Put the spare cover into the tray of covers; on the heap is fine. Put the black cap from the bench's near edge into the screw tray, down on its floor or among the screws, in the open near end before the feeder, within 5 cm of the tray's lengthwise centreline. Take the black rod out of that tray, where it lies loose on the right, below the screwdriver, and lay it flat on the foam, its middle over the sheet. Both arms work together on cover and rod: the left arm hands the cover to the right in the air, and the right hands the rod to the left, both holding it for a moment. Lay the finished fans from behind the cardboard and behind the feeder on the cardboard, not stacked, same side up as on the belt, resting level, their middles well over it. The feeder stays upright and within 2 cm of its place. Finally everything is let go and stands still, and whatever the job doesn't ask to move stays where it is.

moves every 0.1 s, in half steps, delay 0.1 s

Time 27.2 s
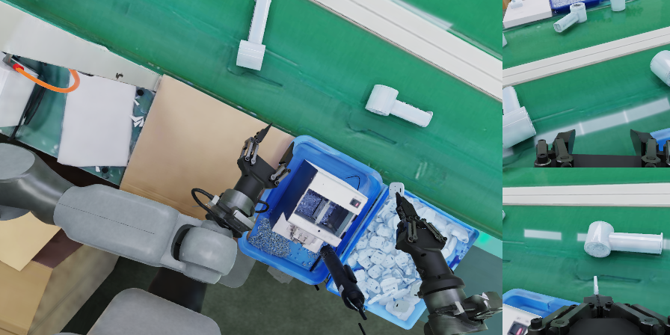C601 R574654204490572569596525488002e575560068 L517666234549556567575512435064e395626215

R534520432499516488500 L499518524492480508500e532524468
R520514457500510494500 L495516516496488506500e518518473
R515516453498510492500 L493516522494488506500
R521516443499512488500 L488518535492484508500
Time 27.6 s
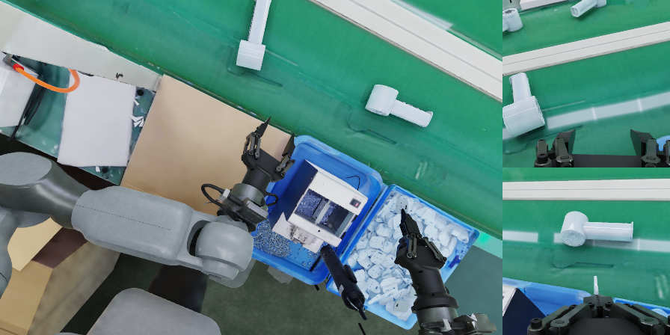C601 R580657194502572569597516480002e567560059 L516669238538562569582513443064e401630211

R520522427497514488500 L490514543492480508500
R515516451498510492500 L492510530496488506500
R511516453498510494500 L490508536496488506500
R517518441499512488500 L483512551494484508500
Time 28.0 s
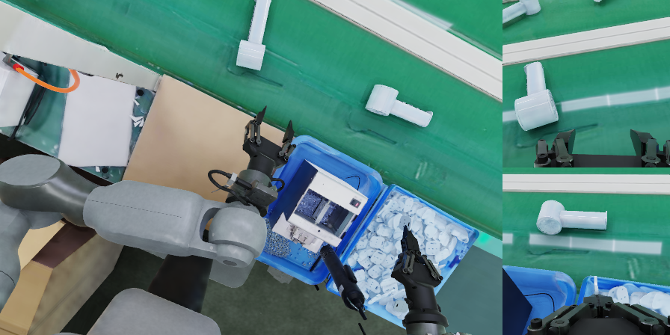C601 R584659183513572568596508473002e560559052 L514671245528567569587513452064e405631210

R518524427497514486500 L484508565494482508500
R509518450496510494500e465500474 L488508541496490506500
R511516453498508494500e465502476 L486506539496490504500
R519514443501510488500 L481508553496488506500
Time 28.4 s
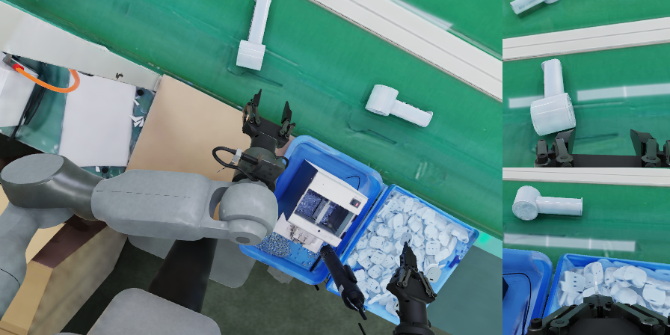C601 R587663172524572565594499466002e553558047 L512672255519570568590515460064e409631210

R520524425497514488500 L478508565494486506500e514496507
R511518451496510494500 L486508539496492504500e508494508
R506524466498508496500 L485504547498490504500
R510528468500506492500 L481508555494488506500
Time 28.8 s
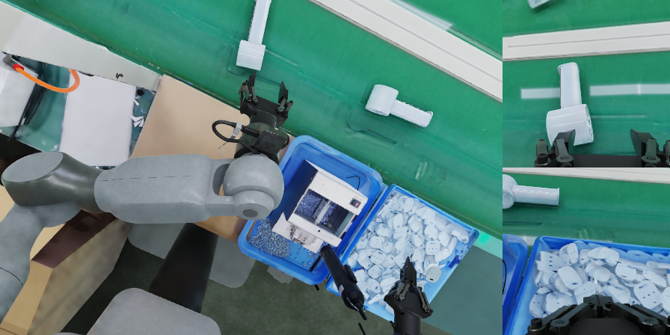C601 R590666163533570563591493460002e547557043 L509672264513573568592516465064e411630211

R510536462498506494500 L478506565494486506500
R507524474498506498500 L486506537496492504500
R505518490 L488506529498494504500
R504516498 L488506529498494504500
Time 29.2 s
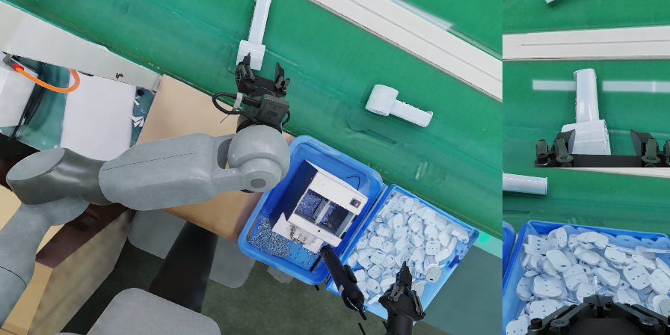C601 R591671157539569561589489456002e547558043 L506674274505575565594518472064e414630212

R504518500 L488504533498494504500
R502514500 L491504526498494504500
R502510500 L493504520
R504508500 L493508512496496502500e504494506
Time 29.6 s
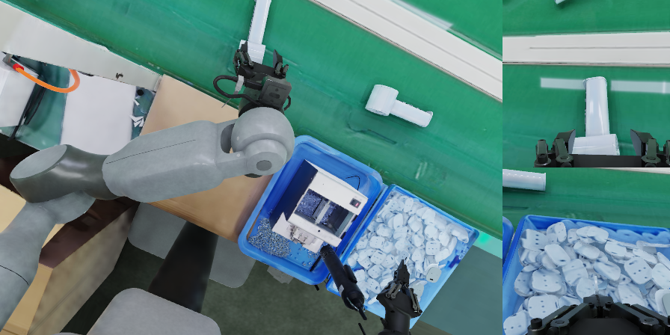C601 R592674157539569561589489456002e548559044 L505673280502576565595519475064e417629213

R504508502 L491508512
R504508502 L493502514
R502508500 L495504514498498502500
R504508500 L493504514e503488516
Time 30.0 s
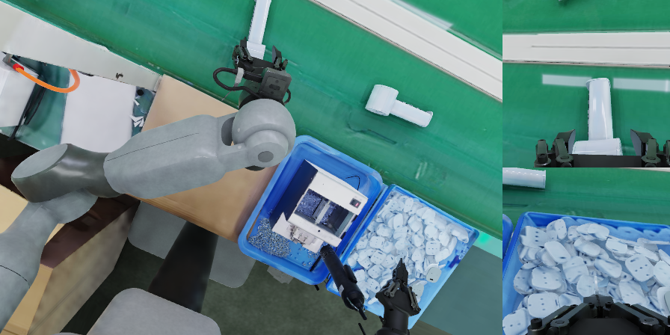C601 R592675157539569561589489456002e549560044 L504674282500577564595519477064e418628213

R504504500 L495502510e499490514
L494502506
L494506502
L494504502
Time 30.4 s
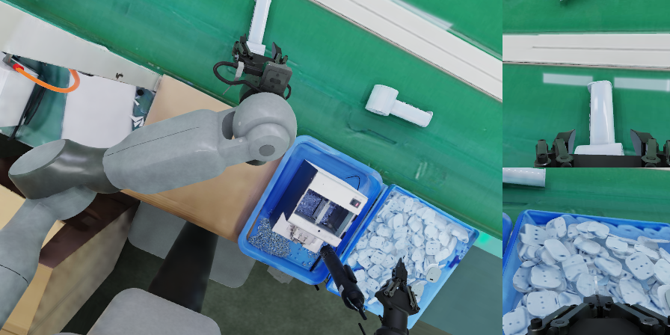C601 R592676157539569561589489456002e549560045 L504674284500577563595519477064e418627215

L494504502
L494504502
L494504502
L494504502
L498504500
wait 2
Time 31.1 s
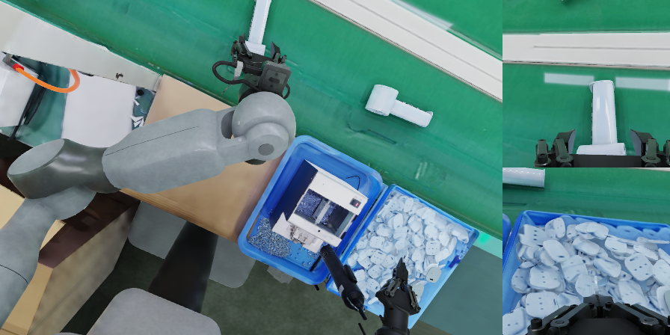C601 R592676157539569561589489456002e549560045 L503674284499577563595520477064e418627215

hold
hold
R498502500500500500515 L501526516496498498500
R498502500500500500515 L502550534492496498500
R500500500500500500511 L494540532494496500500
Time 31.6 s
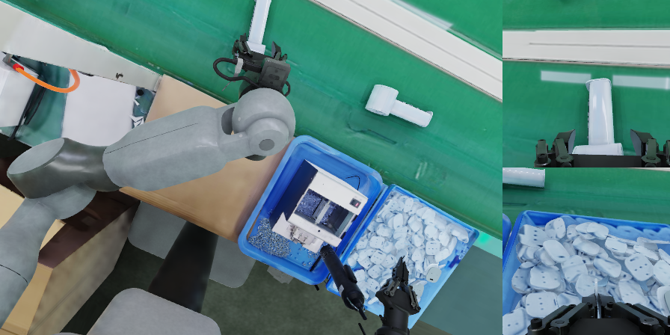C601 R592676157539569561589489456009e549560044 L504678286500579562596518477064e418626216

R481480489498500502500 L497528524496498500500e494472538
R459462476494500506500 L501526520e492466544
R451458471494500508500 L492520530500498502500
R446476471491502512500 L497522520
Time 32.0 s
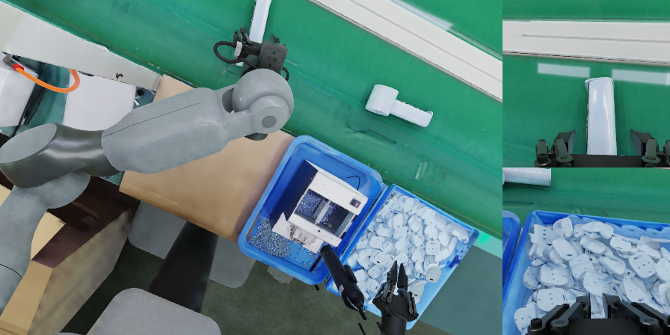C601 R587672155537571560590490457016e545556042 L504685291500581559596517478064e418622222

R434496468487504515500 L499520516e499478526
R428502470487502517500 L501518514e496474530
R457500482493502510500 L495506516
R457500482493502510500 L496502506
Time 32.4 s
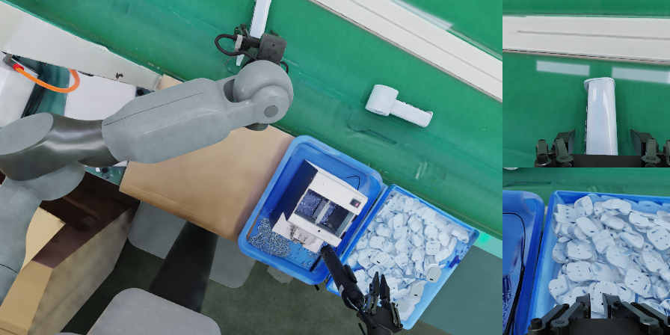C601 R576670149530579553590495456016e540550040 L504689293499581558596516478064e418618226

R439502475489502513500
R427502474487502517500 Le493478524
R455500484491502510500 Le492474528
R456502494491500510500 L498496508
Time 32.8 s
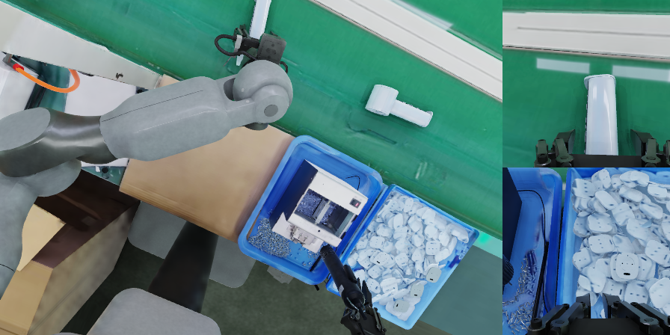C601 R565671145524585547589500455016e539547040 L504689293499581558596516479064e418617228

R436508491487502515500
R428506498489500515500e510510505
R450502503495500510500e510508505 Le495482516
R463504512496500508500 Le495478520
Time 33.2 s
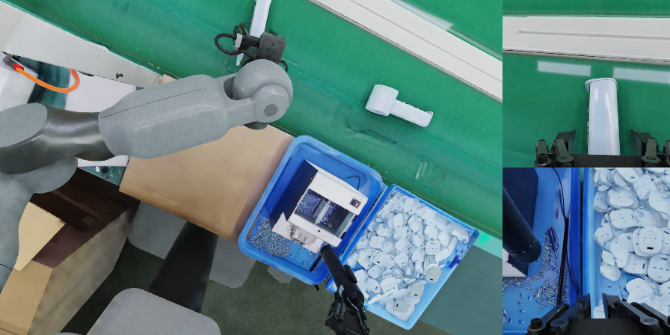C601 R554673143516590540589504454016e541548040 L504689293499581558596516478064e418615230

R463506514496500508500 L498494506
R463504522498498506500
R469504516498500506500e541512522
R475504515498498506500e543506524
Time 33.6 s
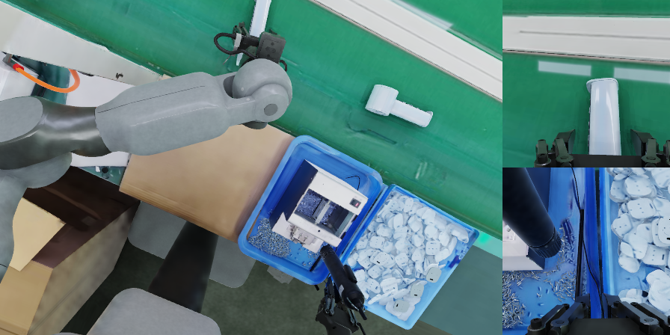C601 R548674145513592537588507453016e545551042 L503689294499581559596517478064e417612232

R479504509 Le497484514
R482502507498498502500 Le499482516
R482502507 L502498504
R483500509498500504500
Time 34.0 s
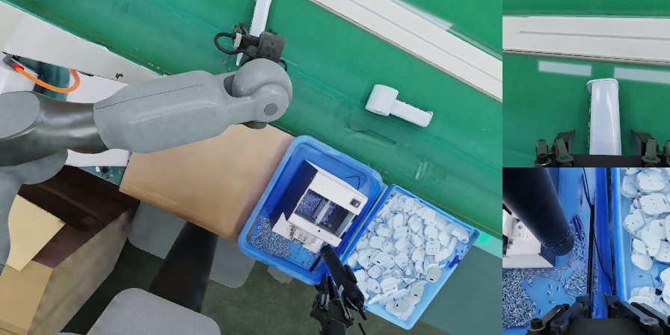C601 R545675146511593535588507453016e551552046 L503689294499581559596517479064e417610234

R484500507e529502520
R487500509e527498520
R490500503
R492500500 Le498490508
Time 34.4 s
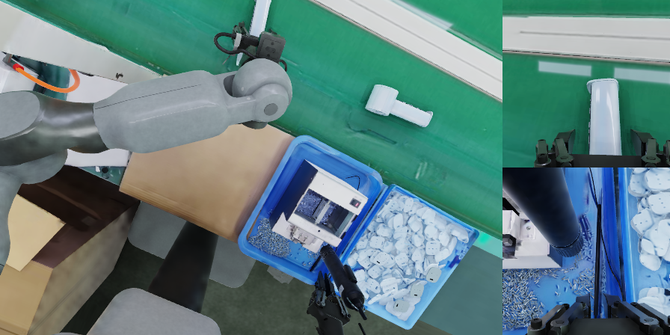C601 R543675148510593534588508453016e555553048 L503689294499581559596517479064e417610234

R496500500 Le498490508
hold
hold
hold
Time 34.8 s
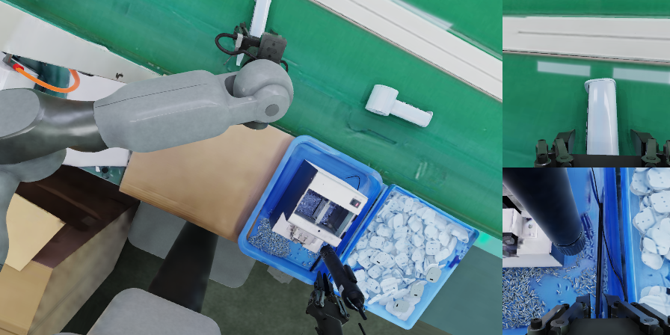C601 R542676148509594534588508453016e556554049 L504689294499581559596517478064e418609235

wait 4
R498510498500510500500 L500500500500500500460
R498522494500518500500 L500500500500500500460
R498548504500510502500 L500500500500500500460
R505564510 L498500500500500500467
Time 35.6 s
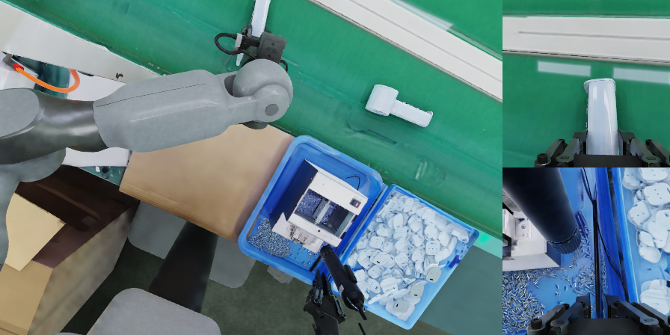C601 R542677147512593534584508447016e557555050 L504689294499581559596517478033e417609235

R507546510 L498500500500500500469
R504528506 L500500500500500500469
R504524504 L500500500500500500469e499488510
R504518500 L500482500e495482514
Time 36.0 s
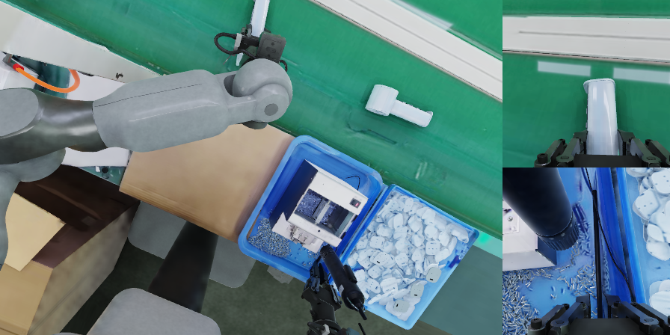C601 R542687149511593534584509446016e566561058 L503689294499581559596516479033e417608235

R504510500 L500468500
R502504500 L504462500
R504504500 L506468500
R502504500 L504474500
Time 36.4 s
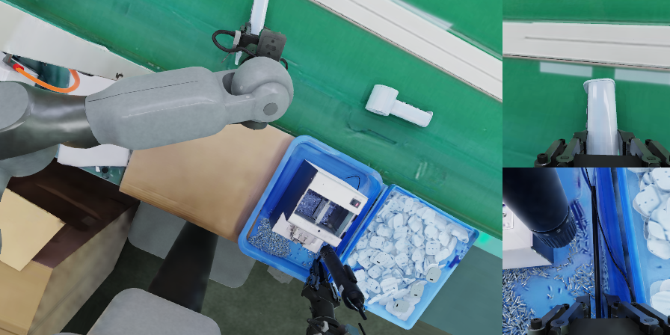C601 R543689149511594533584509447016e568562060 L503684294499581558596517479033e416606237

R502504500 L502478500
L502480500
R504502500 L504482500e497480514
R504502500 L504488500e499478514
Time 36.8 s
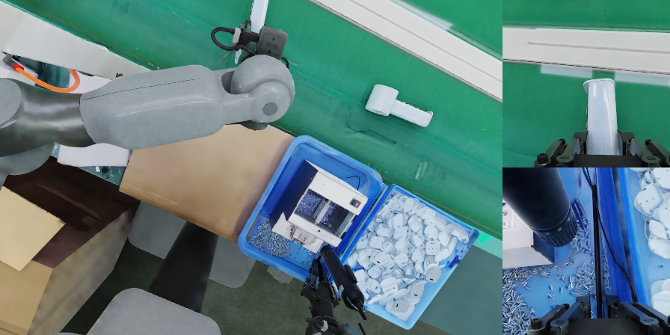C601 R542689149511594533584509447016e568562060 L503681294499581558596517479033e416605238

R504504500 L502492504
R504508500
R504508500 L502496500
R504508500 L504496498
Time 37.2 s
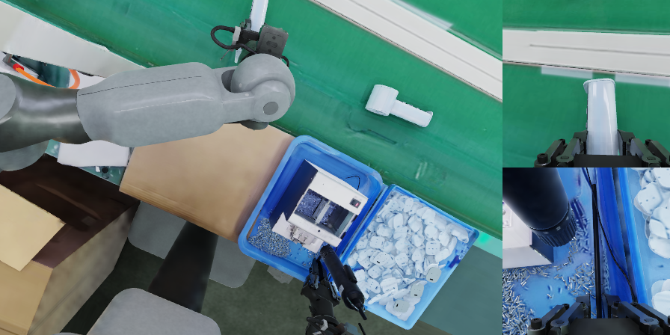C601 R542690149511593534584509447016e568562061 L503680294499581558596517479033e416602240

R504508498 L504496500
R504508496 L502498500e500488508
R500500500 L500500500
R500500500 L500500500
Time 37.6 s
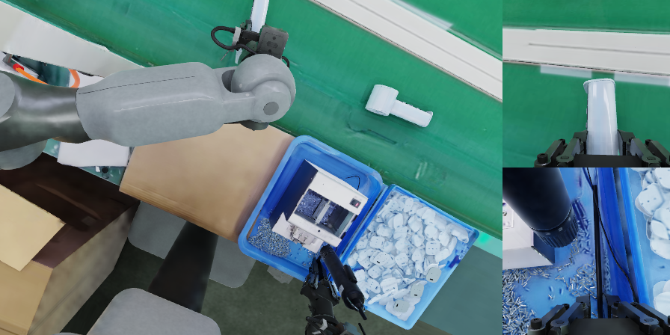C601 R542690149512593534584509446016e569562061 L503680294499581558596516479033e416601240

R498494498
R502492500 L504498498
R500496500e494496494 L504498498
L504498498
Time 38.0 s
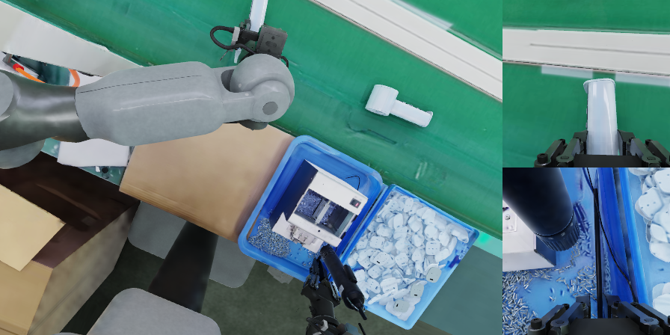C601 R542688149512593534584509447016e568562061 L503680294499581558596517479033e416601240

L504500498
L502500498
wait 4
R500504500
R500506500
R502506500
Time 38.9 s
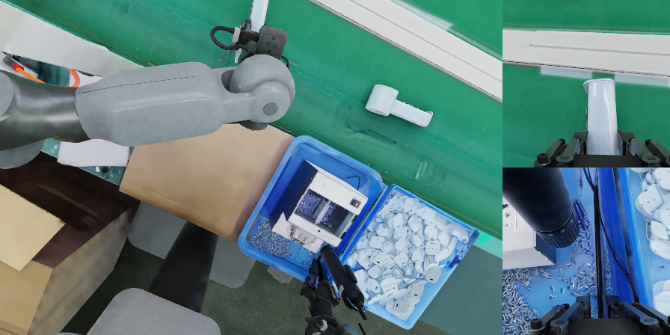C601 R542689149511594533584509446016e568562060 L503680294499581559596517478033e416601240

R502506500
R502504502
R502502502
hold
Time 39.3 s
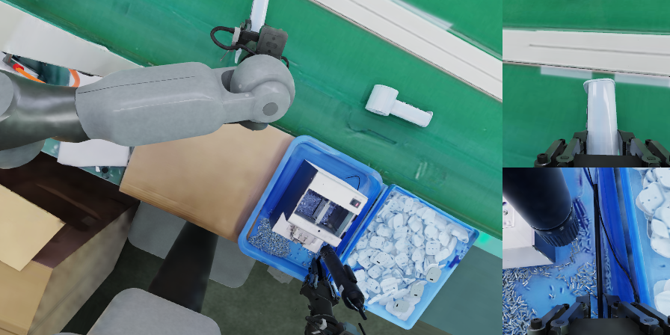C601 R542690149511594533584509446016e569563061 L503680294499581559596517478033e416601240

hold
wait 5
R502504498
R502508498
R502508498
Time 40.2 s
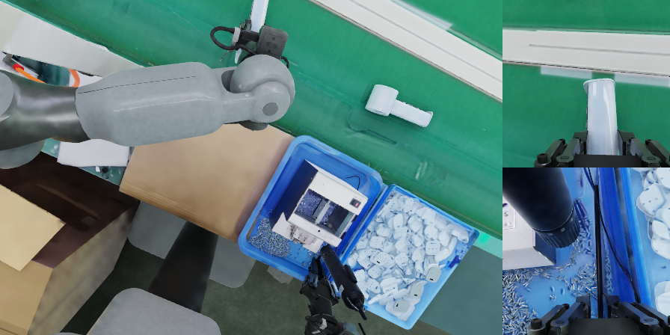C601 R542690150512593534584509446016e569563061 L503680294499581559596517478033e416601240

R500500500
R500500500
R500490502
R500488502
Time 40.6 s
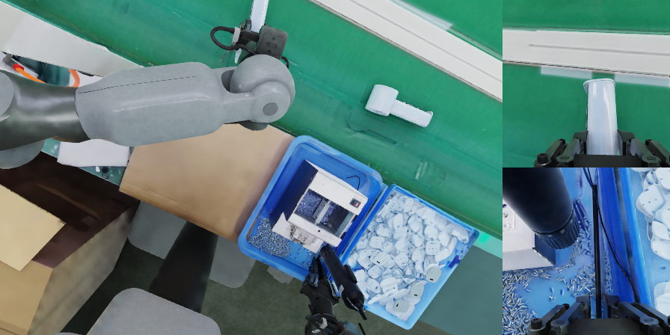C601 R542690150512594533584509446016e569563062 L503680294499581559596517478033e416601240

R494494500e492498492
R496498500
R496498500
R498496502
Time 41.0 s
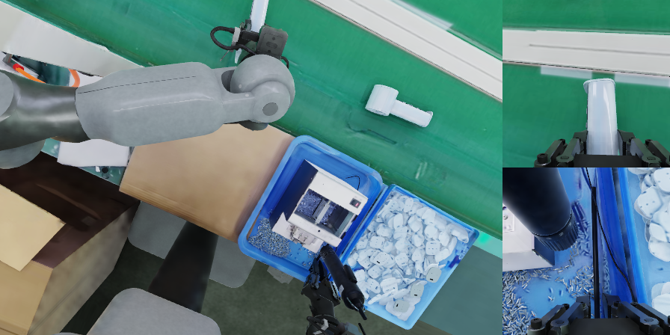C601 R543689149512594533584508446016e569562061 L503680294499581559596517478033e416601240

R498496502
R496498502
R494498502
R496498502
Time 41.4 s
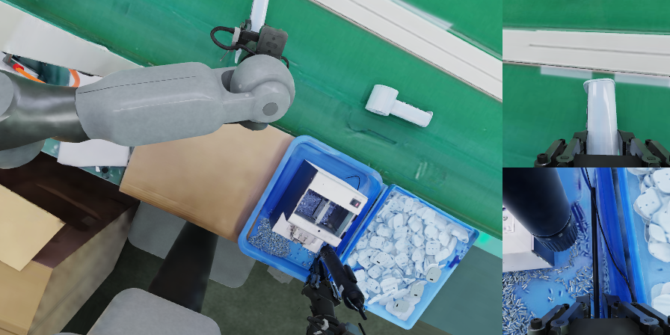C601 R543689149512594533584508446016e568562060 L503680294499581559596517478033e416601240

R498496502
R498496502
R496498502
R496498502
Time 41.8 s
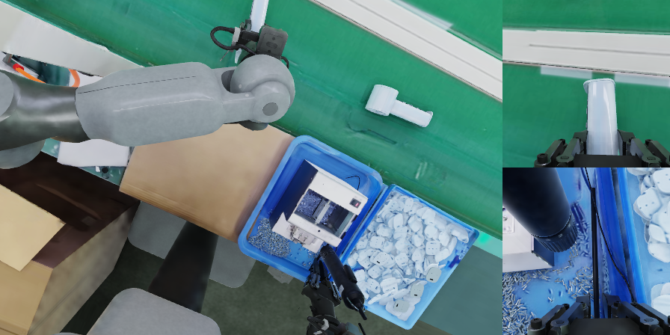C601 R543689149512594533584508446016e568562060 L503680294499581559596517478033e416601240

R498496502
R498496504
R496498502
R496498502
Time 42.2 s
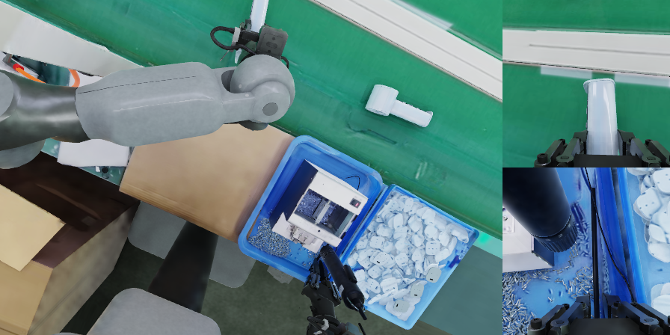C601 R543689149512594533584508446016e568562060 L503680294499581559596517478033e416601240

R496498502
R496498502
R498496502
R500496504
R498496502
R496498502
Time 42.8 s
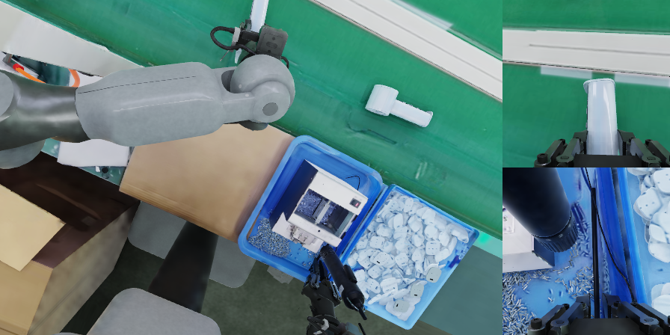C601 R543688150512594533584508446016e568562060 L503680294499581559596517478033e416601240

R496498502
R496498502
R498498502
R498498502
R498498502
R498502502
R498504502
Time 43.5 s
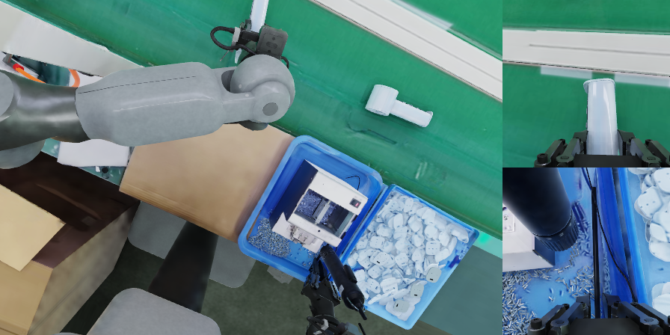C601 R542689149512594533584509446016e568562061 L503680294499581559596517478033e416601240

R498504502
hold
hold
hold
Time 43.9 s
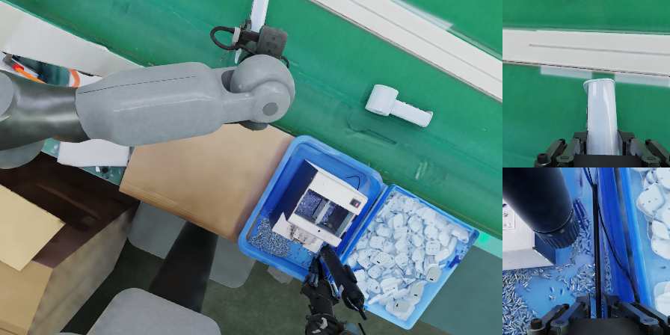C601 R542690149511594533584509446016e569563061 L503680294499581559596517478033e415601240

hold
R500498502502500498483 L487496473498510500490
R500498502502500500483 L477490447498520500490
R498500498500500502491 L469492436500524500490
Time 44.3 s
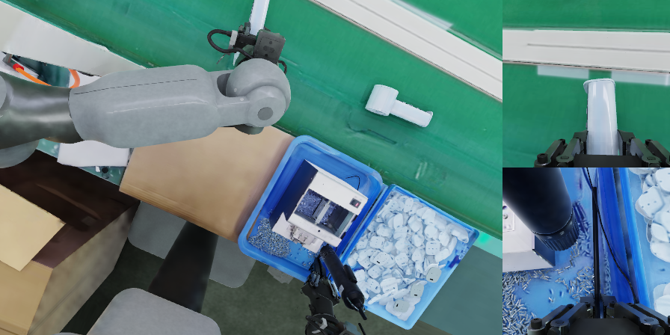C601 R543689150512593534584508446009e569563061 L503679292501581558596516476033e414601241

R498500498500500500495 L472492432500524500490
R498502496500500500495 L472492430500526500490
R498500498500502500495 L474490434500526500490
R500494500500492500495 L470492434500524500490
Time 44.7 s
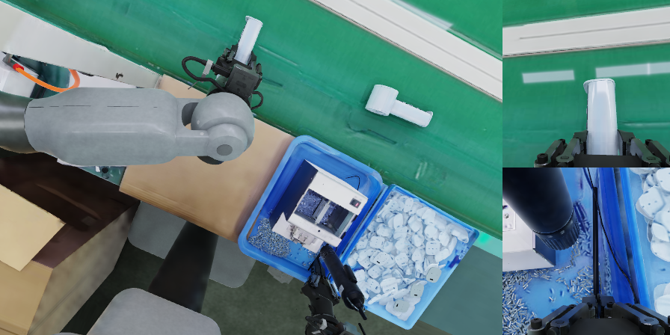C601 R542689150512593534584509447005e569562061 L496677278512581557589516458033e398599241

R498488500500482500495 L466492434500524500490
R500486496500480500495 L466496434498524500490
R498468492498488502495 L463496436498524500490
R500450492498496502495 L459498438500522500490
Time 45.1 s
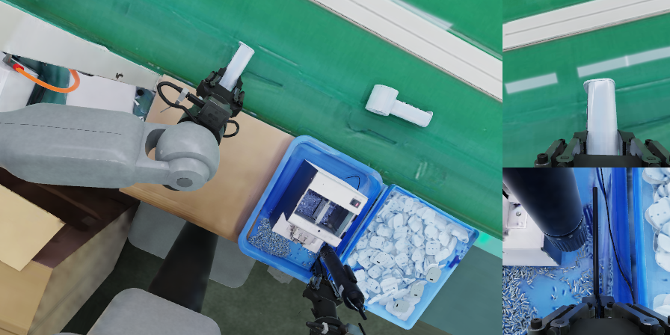C601 R543687150508593535590508457005e567559059 L489675266522581555581516444033e386597240

R498444498502498500495 L459500438500522500490
R500468498 L459502438498522502490
R500490496 L453502439498520502490e445472489
L455504443500520500490
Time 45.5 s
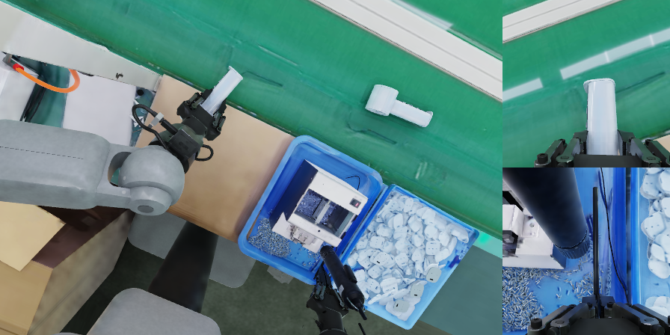C601 R543679150508593536591508459005e560555052 L481675254530581551572516432033e374593237

R496498498 L453504445500520500490
R496498498 L449506443498520500490
L449508443498518502490
L447508445500518502490
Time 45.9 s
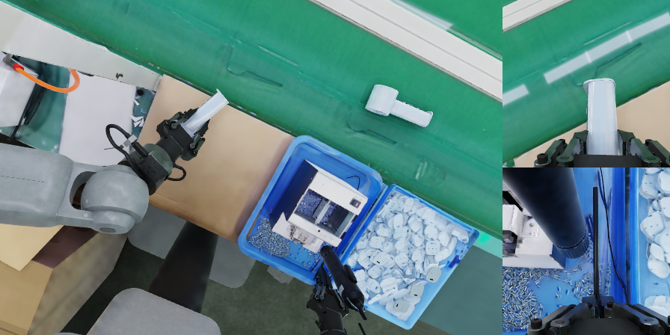C601 R543679150508593536591509458005e560555052 L472676243538580546561516422033e363587233

L451508447498518502490
L454510453498514502490
L470506468500510500490
L475516475498506502490
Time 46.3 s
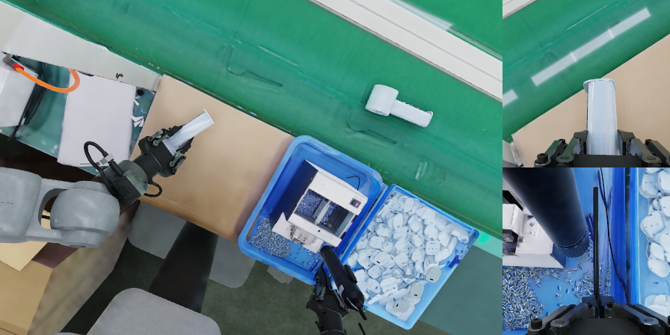C601 R543679149508593536591509458005e559554052 L464677234543580542552516416033e354583229

L481520483498504502490
L483520485500504500490
L482518491
L486520493
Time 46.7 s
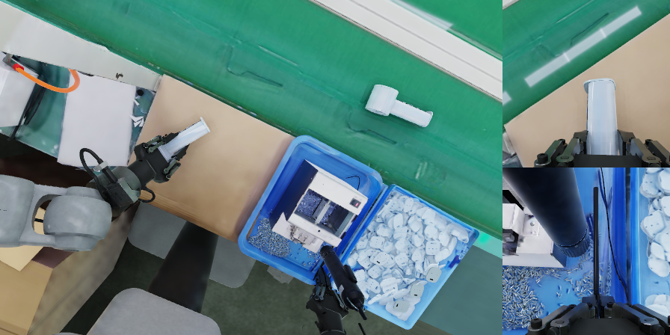C601 R543679149507593536591509459005e559554052 L461680230544580540548516414033e351582227

L494518500
Re508498506 L496518500
Re508498506 L498516500
L496516500
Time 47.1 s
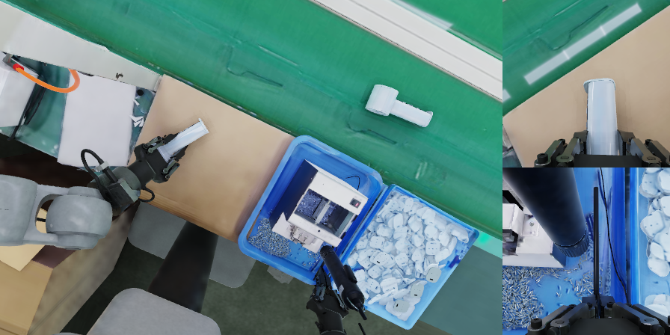C601 R543679149508593536591509458005e559554052 L460682230544580540549516414033e352582227

L498512500
L498508498
L498504498
L498502500
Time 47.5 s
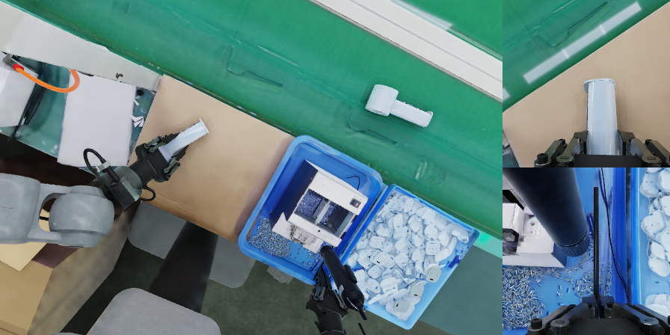C601 R542679149507593536591509459005e559553052 L460684230544580540548516414033e352583227

hold
L498502500
L496502500
L496502500
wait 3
R525486489 L498502502500502502523
R549472479 L500502502500502500523
R564470471 L500500502500500500519
R567472484500504502495 L487476489500498500505
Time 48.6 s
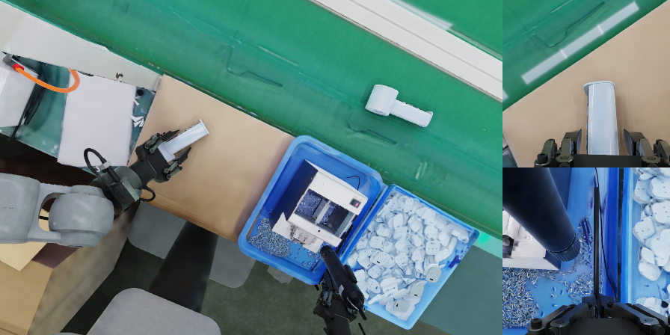C601 R545676148505593536591510460005e555551048 L460684230544580539548516413050e352583227

R566470500504502506495e484464495 L475450479
R574468510506502506495e500462504 L474438469
R548484499 L487458479
R553472521506500508495 L527450485492496496500
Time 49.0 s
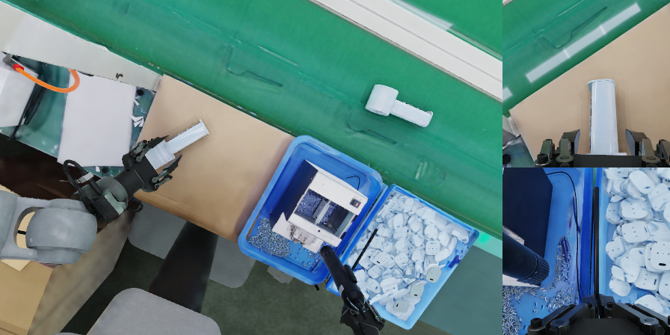C601 R558669148501592539590516459005e550544046 L456676226544580540548516414054e347578224

R560454545511500519495e523490517 L557430487486492491500
R575450556511502513495e535486526 L576426494489494485500
R554462545507498512495 L570446498491496487500
R540466544509498515495 L566456504493494490500
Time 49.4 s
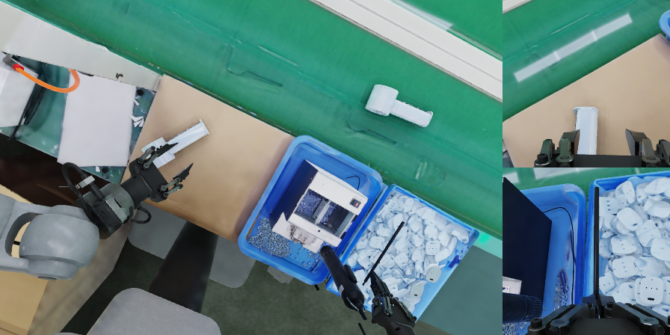C601 R568661157491589545587529461005e554542049 L466665223547581535553505416054e350579227

R534478530506500506495 L544470502496496494500
R524476535506500506495e531480528 L544470502494496494500
R513470549509500515495e538478536 L554464499490494493500
R517472551507498514495 L566456506491494489500
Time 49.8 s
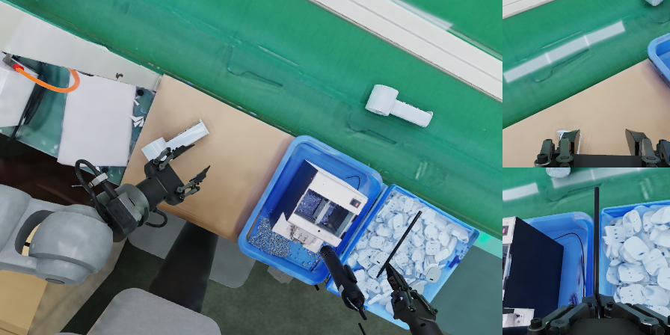C601 R572655165483585550585538463005e559542053 L476658223549581532557498418054e356582231

R514484533504500508495 L544472506494496492500
R506480540506500508495 L542472506494494494500
R499472552507500512495e532494534 L554468501490492493500
R500466566511498515495e538494540 L568458504491492489500
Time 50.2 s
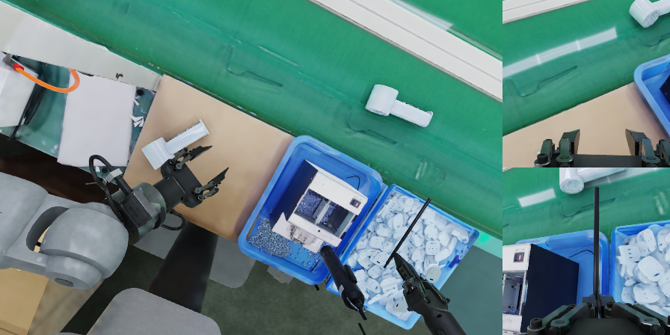C601 R574651172477582553582545465005e564543057 L484653223551581529560491420054e363584235

R498486536504498508495 L542472506494496492500
R492490536504500508495 L542474506492494492500
R483480549507498512495 L554470501489492489500
R481474561509498513495e528510534 L568460502489490487500
